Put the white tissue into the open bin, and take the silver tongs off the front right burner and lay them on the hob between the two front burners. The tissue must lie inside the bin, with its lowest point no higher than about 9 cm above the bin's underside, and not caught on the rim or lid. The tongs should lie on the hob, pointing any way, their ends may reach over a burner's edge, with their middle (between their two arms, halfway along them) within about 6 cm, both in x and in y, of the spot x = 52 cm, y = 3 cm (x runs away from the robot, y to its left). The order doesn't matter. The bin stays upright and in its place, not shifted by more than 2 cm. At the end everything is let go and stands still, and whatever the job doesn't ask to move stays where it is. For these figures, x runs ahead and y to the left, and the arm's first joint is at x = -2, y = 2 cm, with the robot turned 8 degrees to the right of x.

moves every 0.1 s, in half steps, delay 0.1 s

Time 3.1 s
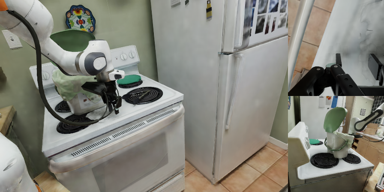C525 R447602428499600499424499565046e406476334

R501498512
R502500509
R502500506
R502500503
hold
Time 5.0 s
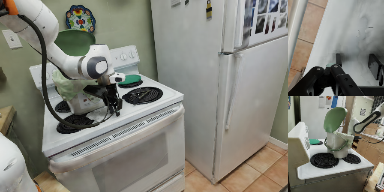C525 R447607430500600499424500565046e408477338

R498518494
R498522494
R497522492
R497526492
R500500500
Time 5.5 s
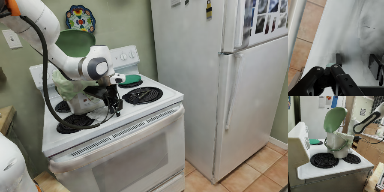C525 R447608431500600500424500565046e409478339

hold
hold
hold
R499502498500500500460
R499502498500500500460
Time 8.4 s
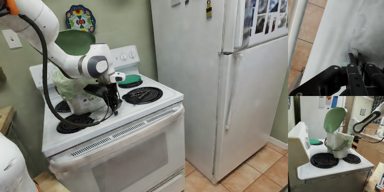C525 R447605431500600499424501565009e408477338

R498490501
hold
R497502500
R497504500
R497504500
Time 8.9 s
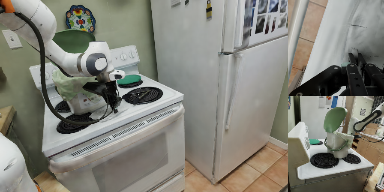C525 R447603431500600500424501565009e407477337

R497504500
R497504500
R497504500
R498504501
R500504500
R500504500
R500504500
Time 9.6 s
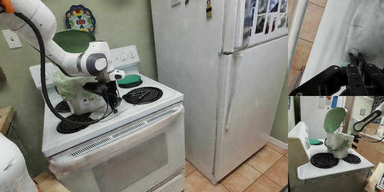C525 R447604431500600500424500565009e407477336

R500504500
R500504500
R497492500500498500491
R496478501503494500491
R492450499504490502491
R489424499506486501491
R485388497507480502491
R480364498508476501491
R478346497510472503491
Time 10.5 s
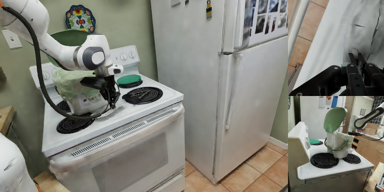C525 R445592431498600502418497557009e403476329

R475336497512470503491
R475334497512470503491
R476334499512470503491
R477336503514472504491
R478338507514474504491
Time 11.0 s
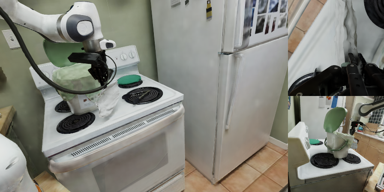C525 R441561430494599509409491540009e396475316

R481340512514476504491
R484342515514478504491
R478344527514482504491
R470348536515484506491
R450364557515486506491
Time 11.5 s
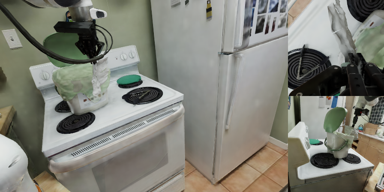C525 R435531432489598518405485526009e394475310

R434382575516488508491
R429420584513494507491
R431452587508498507491
R435476589505502506491
R455490576502504506491
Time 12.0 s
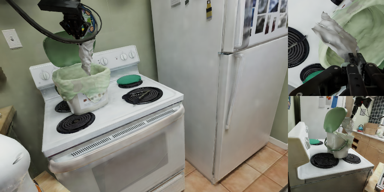C525 R421515442483595526404479516009e395475312

R458510576504506505491
R459528578505508503491
R452542581507508502491
R462536565506508501491
R474556551502508499491
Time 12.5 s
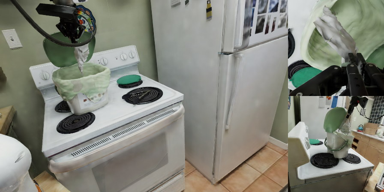C525 R411519452481594528404476514009e396474317

R486572537502508499491
R490590533502508496491
R494578528502508496491
R493582526501508494491
R491584525501508494491
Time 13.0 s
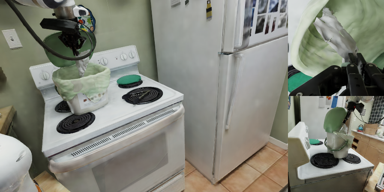C525 R408531456482594528404477514009e396474320

R493594526501506494491
R494574522501506494491
R494578525499506493491
R493580526501506492491
R492586529500506490491
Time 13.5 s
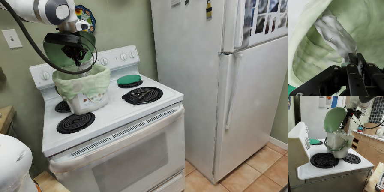C525 R406545458483595527404478514009e397475322

R489594529500506490491
R491592530500506490491
R491584530500506490491
R494562525499506493491
R496550524501506494491
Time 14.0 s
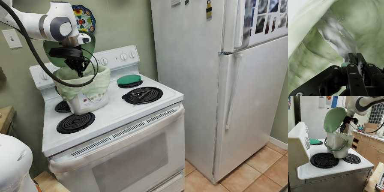C525 R404560461486596525403481514009e398475327

R497542522501506494491
R498538520502506493491
R496536518502506493491
R496532518502506493491
R498526517501506494491
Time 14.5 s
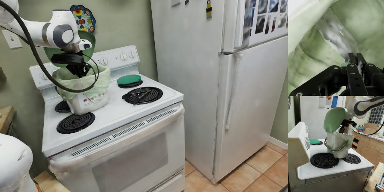C525 R403566462486596525403482515009e399475330

R498524517501506494491
R496524518501506494491
R498526520502504493491
R496524518503504495491
R498518517502506496491
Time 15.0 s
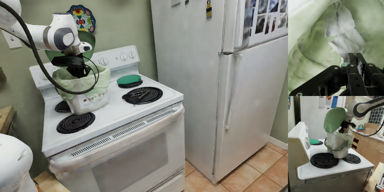C525 R402569463487596524402483514009e399476332

R501514514502506496491
R501510514502506496526
R501508514503506495526
R501508514503506495526
R500508513502506496516
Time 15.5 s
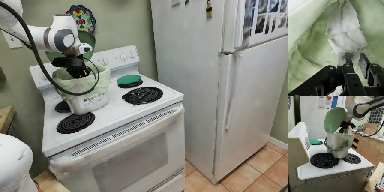C525 R402570463487596524402483515029e399476332

R500508513502506496507
R500508513502506496500
R500508513502504496500
R500508513502504496500
R500508513502504496500
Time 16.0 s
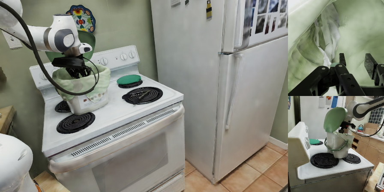C525 R402570463487596524402483515036e399476332

R500508513502504496500
R500508513502504496500
R499508511502504496500
R499506508
R499504506
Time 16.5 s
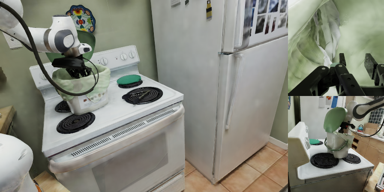C525 R402571464489596525402485516036e399476333

hold
hold
hold
R506488501
R509476498
R513452494
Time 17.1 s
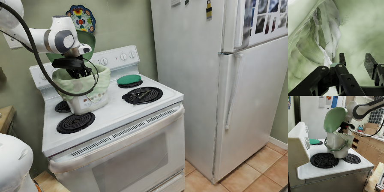C525 R402571465489596525402485516036e399476333

R520430490
R528400481
R535378473
R555366472496504501500
R571364474493508501500
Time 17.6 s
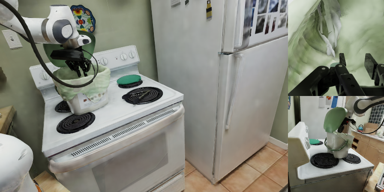C525 R406556464490596527403485518036e399475330

R588396482493512501508
R595428491490516500508
R596456499488518501507
R596478506486520501507
R596488516484520502507
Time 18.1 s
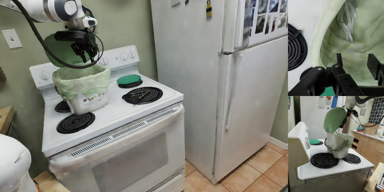C525 R423541462494597524405487528044e400475329

R599496519484522502507
R570496518488514504500
R570500518490516503507
R574502516490518503507
R586504516487520503505
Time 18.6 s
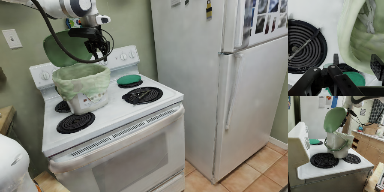C525 R438543465497598520409489540058e406477337

R567502511490514503500
R570510514490516503507
R572520514487518503507
R581526515487520503508
R563518512490516503500
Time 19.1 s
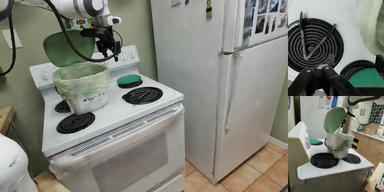C525 R452546467499599515415491552065e411480344

R562528515490516503508
R564536513488518501508
R570544514487520503507
R554532511490514503500
R553540512490514503506
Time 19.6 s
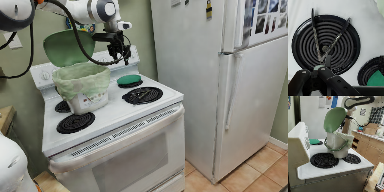C525 R463555469500600510421494561073e416484352

R553546512490514503507
R558556513490518503506
R546540510491514502500
R549546510491512502506
R548552513491514502506
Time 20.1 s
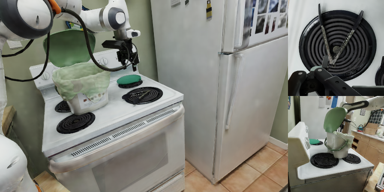C525 R472565471500600505427497568080e421489359

R554558514491514502505
R551568513494514502500
R544566514496512501500
R538558513496510501500
R529538511497506500500
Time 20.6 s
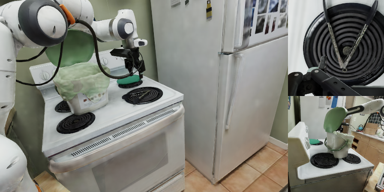C525 R479579472500600501433500574086e425494365

R521528511
R517522509
R515520506
R515518503
R514516502500502500500
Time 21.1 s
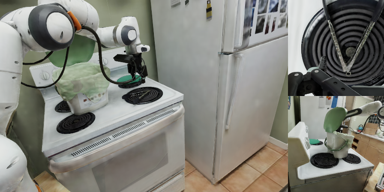C525 R480585474500600500434500575086e427497368

R513510500
R510510500
R509512498
R509512498
R508510497
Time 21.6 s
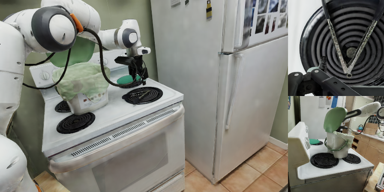C525 R481588474500600500434500575086e428498368

R509504495
R508500494
R508498494
R508498494
R508498494
R508498494
R506498495
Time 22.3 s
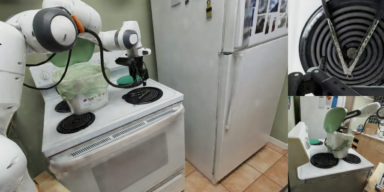C525 R482589474500600500434500576086e428499369

R502498496
hold
hold
hold
hold
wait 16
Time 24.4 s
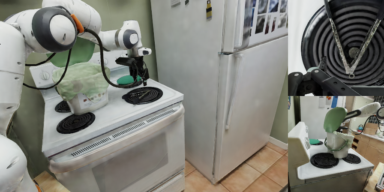C525 R482589473501600500434501575086e428499369

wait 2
R498512501
R496524501
R492548503501498502500
R491566505501496502500
R491576507
R495580509
R499568511
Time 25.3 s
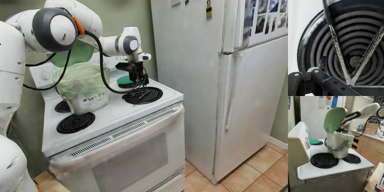C525 R480598472500600500433500574086e428499369

R500556513
R503536513
R503522513
R504512515502498499460
R504510515502498499460
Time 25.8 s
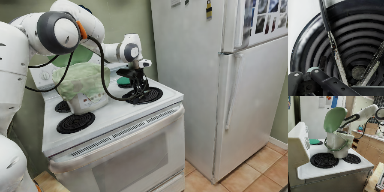C525 R480604472500600500433500574083e429500370

R503510513500498500460
R503510513500500500460
R503510513500500500460
R503510513500500500460
R503510513500500500460
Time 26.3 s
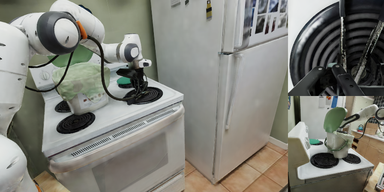C525 R480604472500600500433500574032e429500370

R503510513500500500468
R504510512500500500478
R504510512500500500484
R504510512500500500484
R504510512500500500484
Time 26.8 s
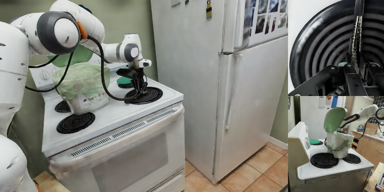C525 R480604472500600500433500574016e429501370

R504510512
R504510512
R503510510
R501510504
R498498501
R497488500
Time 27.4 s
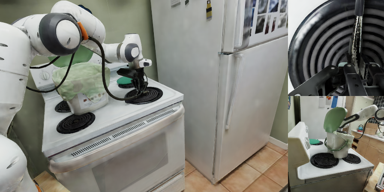C525 R480604474500600501433500574016e429501371

R498468497
R497446492
R494432479
R490424467
R486432460
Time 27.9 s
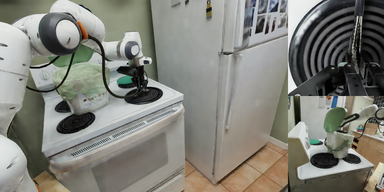C525 R481599475500600501433499574016e429501370

R485442456
R487460457
R488472461
R489480463
R490480467
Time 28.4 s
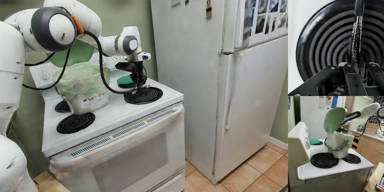C525 R480595473501600501432500574016e428498368

R490480467
R489478470
R489478470
R489478470
R489478470
R489478470
R492478473
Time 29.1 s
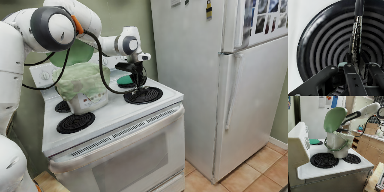C525 R480594472500600500432500574016e427497367

R494482479
R497490487
R498498494
R500502497
hold
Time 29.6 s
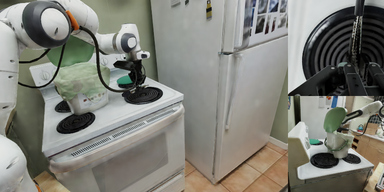C525 R479592469500600500433500574016e426495365

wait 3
R495500494500502500490
R486500486503506500490
R472500468504512502490
R461500454507518502490
R449500438510522503490
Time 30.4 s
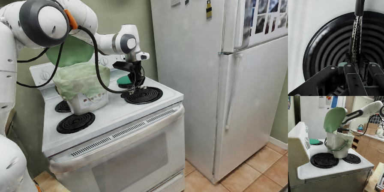C525 R476593466498600500434498575016e425492362

R439500426510526503490
R447500432508522501490
R446504428507522499490
R443510428507520499490
R443514430507518499490
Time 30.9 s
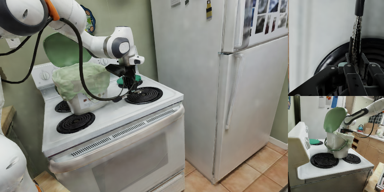C525 R467594454495600504443494582016e419485353

R447526440506516498490
R455534452506512498490
R462536464506510498490
R471528479505510496490
R480526490503508498490
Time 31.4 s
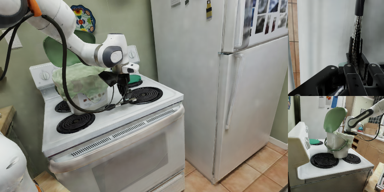C525 R460600444494600506447492585016e415481346

R486522501503506498490
R489520506505506496490
R492520509505506496490
R491520512503506498490
R491514512503506498490
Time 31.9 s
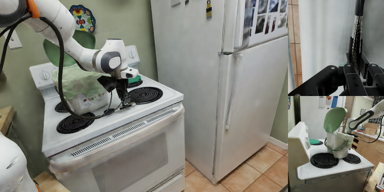C525 R459604442495600506448492585016e415481346

R492516516503504498490
R494518518503504498490
R495520519503504498490
R495518519503504498490
R496514521503504498490
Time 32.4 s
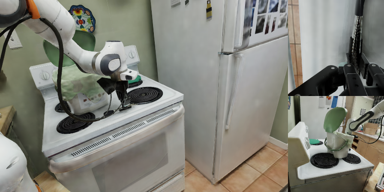C525 R459606441495600506448492585016e415481346

R496512521503504498540
R498512520502504499540
R496512518502504499540
R498510520502504499540
R498510520502504499540
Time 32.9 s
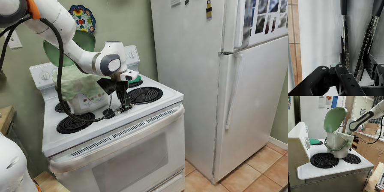C525 R459606441495600506448492585045e415481346

R498510520502504499540
R498510520502504499535
R498510520502504499525
R498510520502504499515
R498506517502504499506
